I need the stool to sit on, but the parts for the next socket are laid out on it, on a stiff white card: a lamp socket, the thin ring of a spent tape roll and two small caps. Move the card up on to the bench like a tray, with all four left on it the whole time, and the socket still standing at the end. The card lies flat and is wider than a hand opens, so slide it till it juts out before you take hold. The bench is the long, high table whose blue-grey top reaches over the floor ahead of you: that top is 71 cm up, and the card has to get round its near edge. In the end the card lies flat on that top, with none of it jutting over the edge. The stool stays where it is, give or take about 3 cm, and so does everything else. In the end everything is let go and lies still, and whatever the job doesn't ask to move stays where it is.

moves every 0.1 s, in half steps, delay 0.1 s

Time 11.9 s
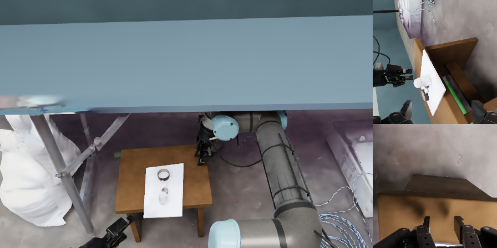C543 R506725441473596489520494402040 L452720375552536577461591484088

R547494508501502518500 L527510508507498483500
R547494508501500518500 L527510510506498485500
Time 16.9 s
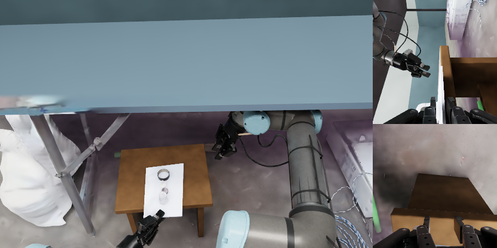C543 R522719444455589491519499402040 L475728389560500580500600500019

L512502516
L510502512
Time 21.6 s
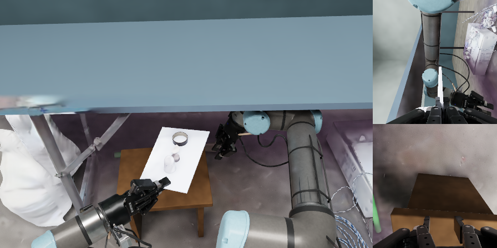C543 R522719444455589491519499402040 L485656370582501557500600499005

L488366360502516500495
L491394381502512500495
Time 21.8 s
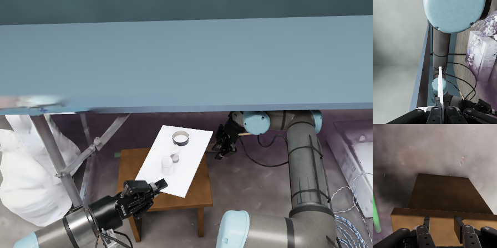C543 R522719444455589491519499402040 L485646361585501553500600499005

L492424412502510500495
L493452442
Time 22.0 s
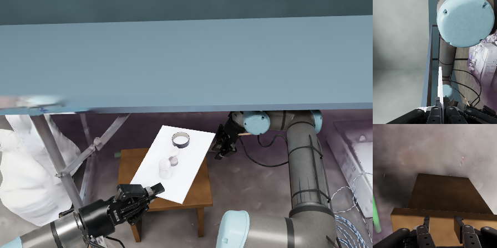C543 R522719444455589491519499402040 L484639353586500551500600499005

L495472467
L497486483
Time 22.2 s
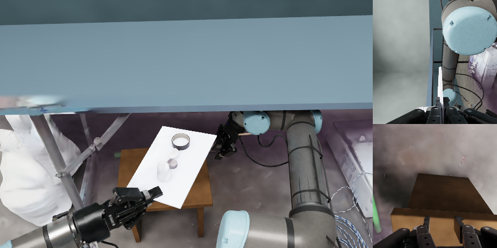C543 R522719444455589491519499402040 L484635349587500549500600499005

L497492491
L499496496
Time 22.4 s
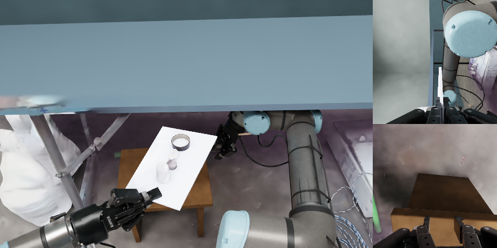C543 R522719444455589491519499402040 L484634348587500549500600499005

hold
hold
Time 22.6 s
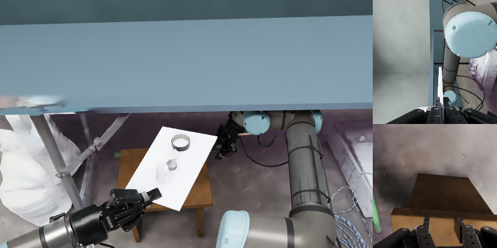C543 R522719444455589491519499402040 L484634348588500548500600500005

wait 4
L499492504
L499484504
L499474506
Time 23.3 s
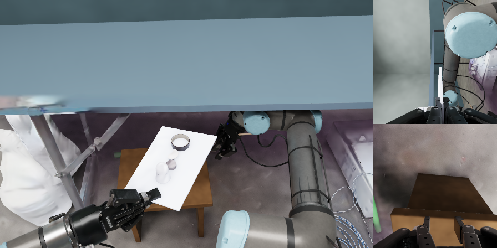C543 R522719444455589491519499402040 L484633347587500549500600500005

L501466508
L500460510
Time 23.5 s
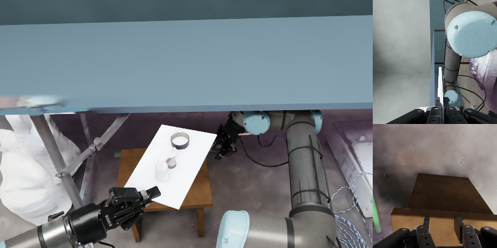C543 R522719444455589491519499402040 L484632348587500549500600500005

L500456512
L500454512
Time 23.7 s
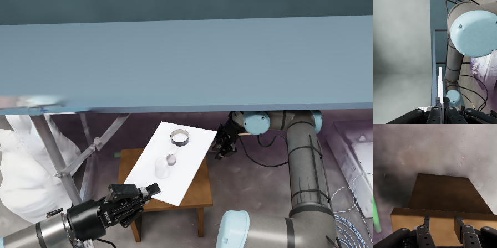C543 R522719444455589491519499402040 L484630348587500549500600500005

L500454512
L501456516498498500495
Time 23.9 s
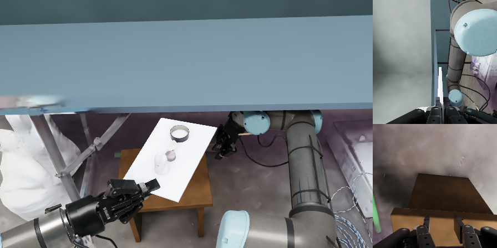C543 R522719444455589491519499402040 L483627349587500549500600500005

L501458520
L500460524
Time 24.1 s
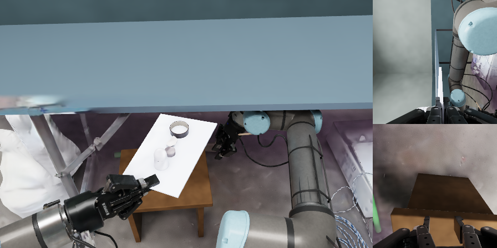C543 R522719444455589491519499402040 L483624350587500549500600500005

L501466533498496500495
L500472538500494500495
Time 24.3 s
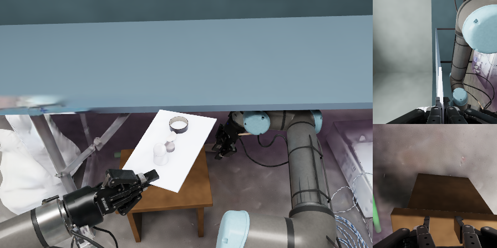C543 R522719444455589491519499402040 L483622351587500549500600500005

L497478542500492500495
L499486546500492500495
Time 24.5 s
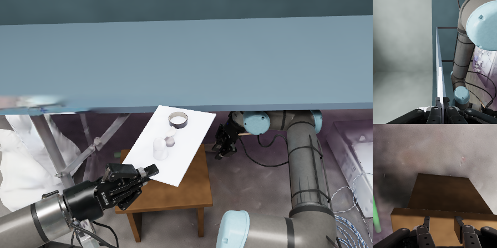C543 R522719444455589491519499402040 L483620353587500550500600500005

L498492548500492500495
L500498549500492500495
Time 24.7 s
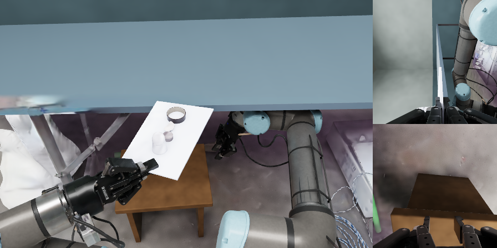C543 R522719444455589491519499402040 L483619356585500552500600500005

L500500551500490500495
L500502551500490500495
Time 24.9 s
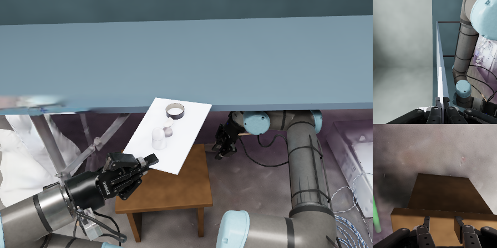C543 R522719444455589491519499402040 L483618358585500553500600500005

L500502551500490500495
L500502551500490500495
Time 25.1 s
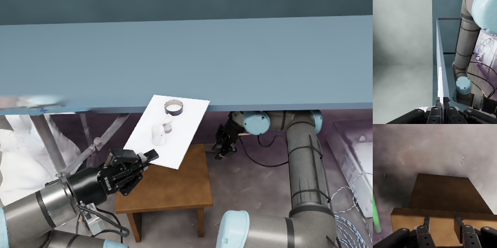C543 R522719444455589491519499402040 L483618362583500555500600500005

L500504551500492500495
L500504551500492500495
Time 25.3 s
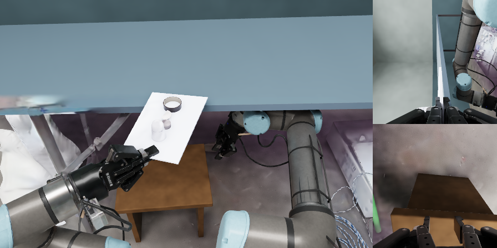C543 R522719444455589491519499402040 L482618365582500557500600500005

L500504551500492500495
L500504551500492500495
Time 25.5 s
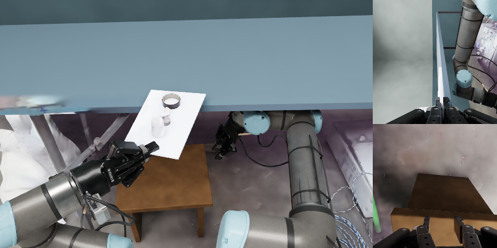C543 R522719444455589491519499402040 L482619368581500559500600500005

L500502549500490500495
L500502549500490500495
